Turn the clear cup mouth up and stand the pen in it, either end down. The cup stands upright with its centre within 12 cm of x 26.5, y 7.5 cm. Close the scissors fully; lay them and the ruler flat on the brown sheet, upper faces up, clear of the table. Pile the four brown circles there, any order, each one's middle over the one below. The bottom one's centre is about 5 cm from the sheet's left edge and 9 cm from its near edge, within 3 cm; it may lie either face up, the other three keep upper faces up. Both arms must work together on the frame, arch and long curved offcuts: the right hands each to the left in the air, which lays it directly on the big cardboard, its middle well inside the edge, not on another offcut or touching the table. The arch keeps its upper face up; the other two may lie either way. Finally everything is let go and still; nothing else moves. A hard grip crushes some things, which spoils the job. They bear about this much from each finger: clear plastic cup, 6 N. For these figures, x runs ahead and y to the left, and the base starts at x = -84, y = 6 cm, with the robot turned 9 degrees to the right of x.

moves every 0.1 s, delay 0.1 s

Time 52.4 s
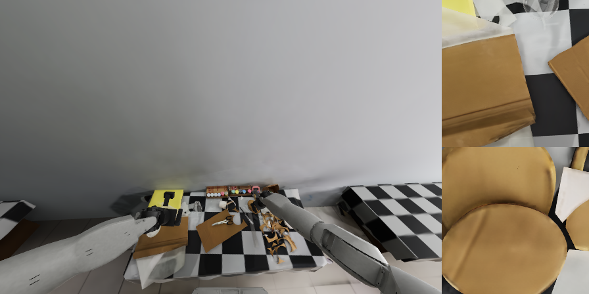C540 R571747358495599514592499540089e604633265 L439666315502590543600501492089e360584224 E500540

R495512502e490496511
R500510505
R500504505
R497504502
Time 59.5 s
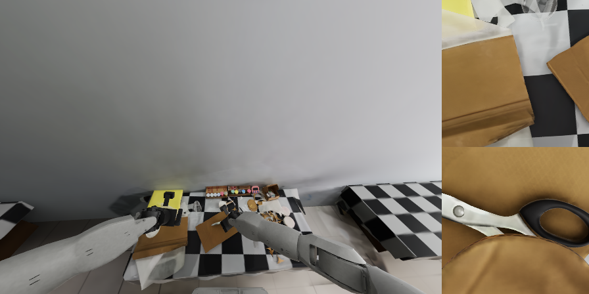C540 R510743332488597522582498557079e593640261 L438667316502590543600501492089e359584225 E500540

R468493494498497500500
R467496488496497497500e476497512
R464497487495497496500e471496514
R470494493496497499500
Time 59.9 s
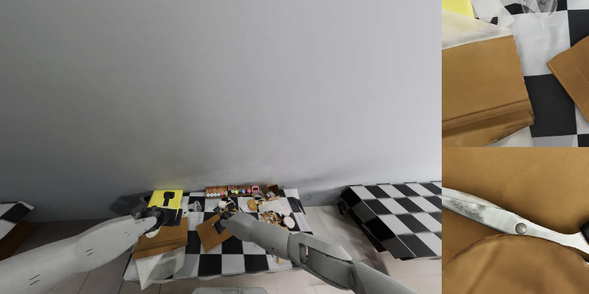C540 R499744327491598516581498559079e585641263 L438667316502590543600501492089e359584225 E500540

R468492495497497499500
R468495491496497497500
R465498487495497496500e467494513
R469495489496497499500e477491516
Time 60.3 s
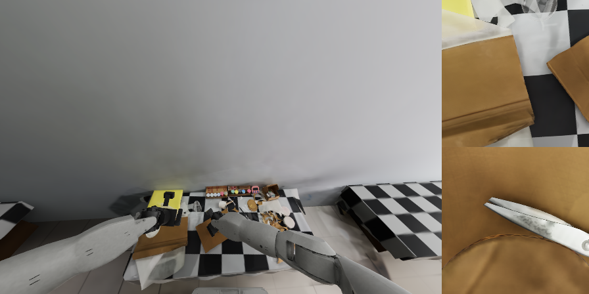C540 R489744323495599511579497561079e574640266 L438667316502590543600501492089e359584225 E500540

R468496494496497499500
R471499499496498497500
R475504494495498496500
R479500493496498499500e476490511
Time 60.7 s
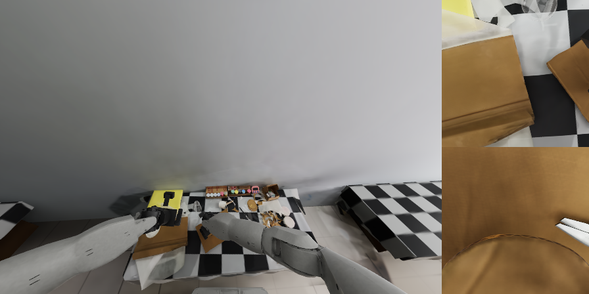C540 R480746321499600506577497564079e563638270 L438667316502590543600501492089e359584225 E500540

R486504495496498499500e481489512
R495507504498499499500
R502507512500500497500
R500507504498500498500
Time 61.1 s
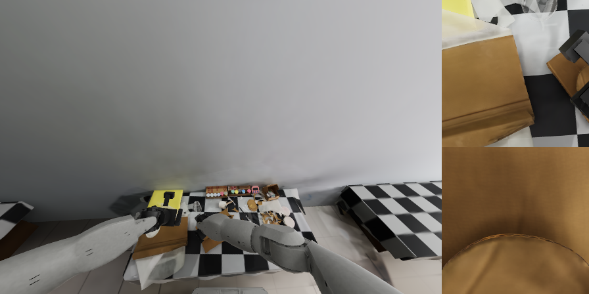C540 R476750319500600502576499565079e555637271 L438667316502590543600501492089e359584225 E500540

R497504500
R493501499
R494502498
R497504499
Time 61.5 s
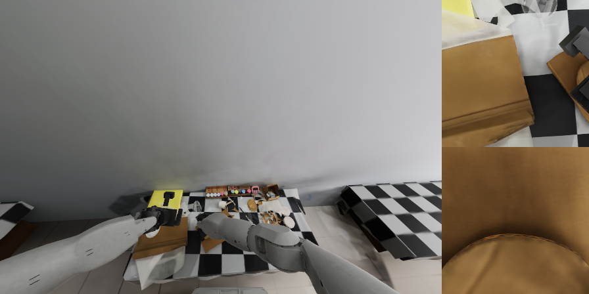C540 R476752319501600501576499565079e551636271 L438667316502590543600501492089e359584225 E500540

R498505500
R498503500
R496499500
R497498501
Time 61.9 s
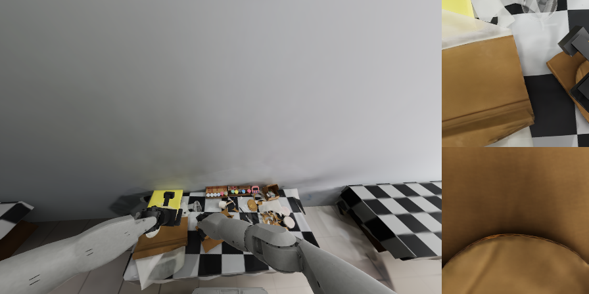C540 R476754320501600501576499565079e549636271 L438667316502590543600501492089e359584225 E500540

R498498501
R498498500
R498498500
R498497501
R498498501
R498498500
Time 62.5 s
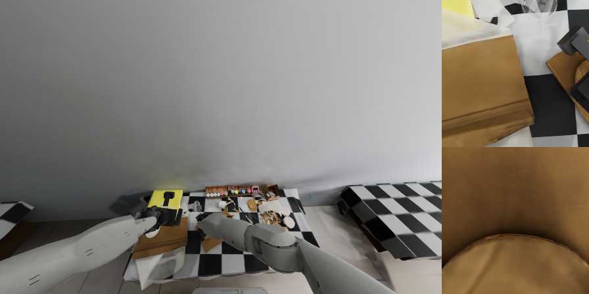C540 R476754320501600500576499565079e549636271 L438667316502590543600501492089e359584225 E500540

R498498499
R499498499
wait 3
R500499500500500500514
R500499500500500500511
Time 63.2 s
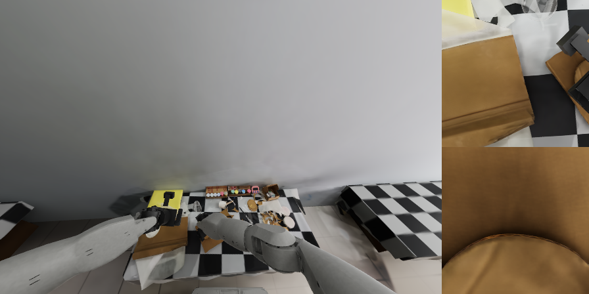C540 R476754320501600501576499565082e549636271 L438667316502590543600501492089e359584225 E500540

R500499500500500500508
hold
hold
hold
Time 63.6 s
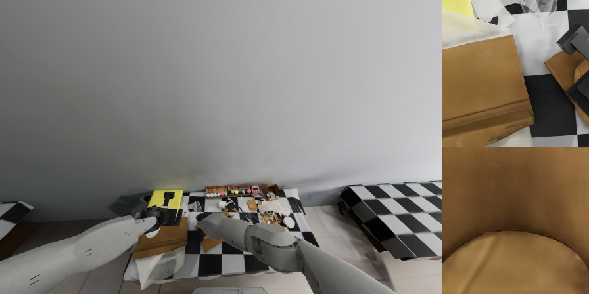C540 R476754321501600501576499565088e551636272 L438667316502590543600501492089e359584225 E500540

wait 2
R500487500501500502500
R500475500503500503500
R511465506505498505500
R526464512507495506500
R539475518506493505500e561488517
